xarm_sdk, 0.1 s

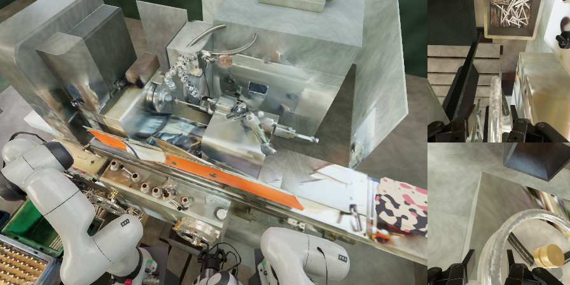R 113 -18 -134, 80 -2 -60, -2 100 -5, 44. L 352 684 -50, -14 -49 -86, 95 -30 2, 48. Camera -146 -50 1169, 57 2 -82, 2 -100 -2
right.set_servo_cartesian([113.5, -18.3, -134.0, -175.3, 53.0, -175.2])
right.set_gripper_position(425)
left.set_servo_cartesian([352.2, 684.0, -49.6, 178.7, 30.4, 71.8])
left.set_gripper_position(466)

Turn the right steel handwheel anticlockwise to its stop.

right.set_servo_cartesian([112.9, -18.7, -131.9, -175.1, 53.0, -175.2])
right.set_gripper_position(430)
left.set_servo_cartesian([352.1, 683.9, -49.3, 178.7, 30.4, 71.8])
